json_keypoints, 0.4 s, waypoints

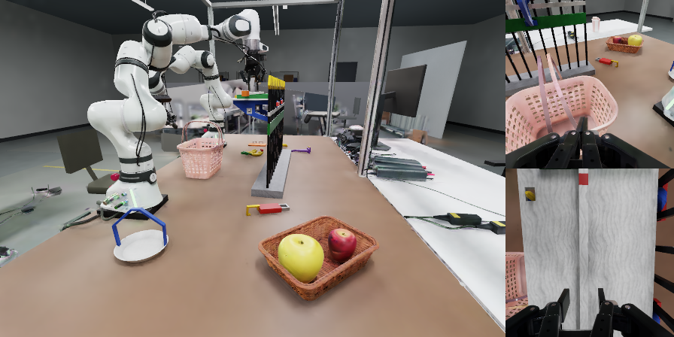R 369 6 461, 4 -1 -100, 100 -4 4, 40. L -44 -97 267, 78 -37 -50, -43 -90 0, 0. Camera 556 -1301 454, -14 94 -32, 99 14 0
{"right": {"points": [364.2, 6.6, 580.7, 338.5, 7.0, 459.7, 398.7, 4.4, 461.9]}, "left": {"points": [-137.8, -51.9, 327.1, -48.7, -105.7, 266.6, -40.0, -87.7, 266.6]}}

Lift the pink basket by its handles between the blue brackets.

{"right": {"points": [363.8, 7.3, 631.8, 336.5, 6.7, 511.1, 396.8, 3.5, 512.6]}, "left": {"points": [-137.8, -51.9, 327.2, -48.7, -105.7, 266.6, -40.1, -87.7, 266.6]}}
